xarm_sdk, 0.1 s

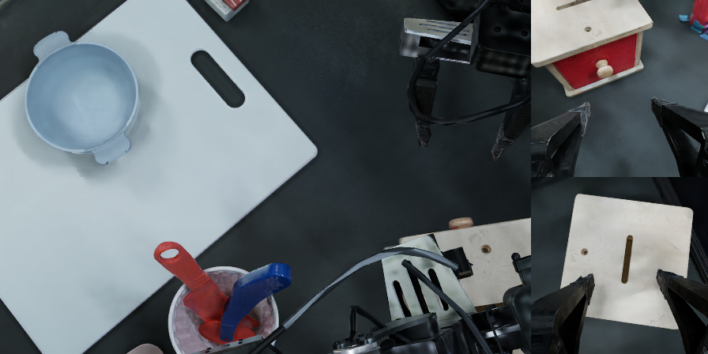R 280 146 147, 21 56 -80, 93 -36 -1, 61. L 161 252 99, 54 -61 -58, -77 -64 -3, 60. Camera 165 14 763, -15 11 -98, 64 77 -1
right.set_servo_cartesian([280.0, 146.2, 146.6, -179.4, -36.8, 68.7])
right.set_gripper_position(850)
left.set_servo_cartesian([160.8, 252.3, 99.4, -176.5, -54.6, -52.9])
left.set_gripper_position(830)

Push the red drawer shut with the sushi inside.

right.set_servo_cartesian([277.8, 146.5, 177.3, -179.5, -39.4, 68.9])
left.set_servo_cartesian([155.2, 254.4, 93.4, -178.0, -53.1, -51.9])
left.set_gripper_position(850)
